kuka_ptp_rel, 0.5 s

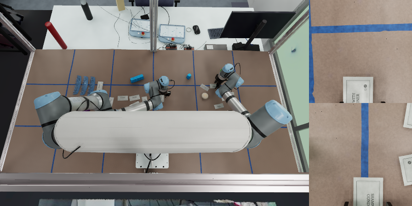R joints 63 -74 71 -62 128 128, 591 -593 18, 0 0 -100, -100 3 0, 58. L joints -28 -157 -53 -102 -109 -69, 479 -88 19, 0 -1 -100, -6 -100 1, 58. Camera -160 4 1564, 35 -1 -94, -1 -100 1

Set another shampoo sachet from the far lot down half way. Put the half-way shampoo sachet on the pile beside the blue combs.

R: PTP_REL {A1 0.00, A2 0.00, A3 0.06, A4 -0.06, A5 0.00, A6 0.00}
R: GRIP(57.9)
L: PTP_REL {A1 0.06, A2 0.19, A3 -0.07, A4 -0.07, A5 0.04, A6 -0.04}
L: GRIP(57.5)
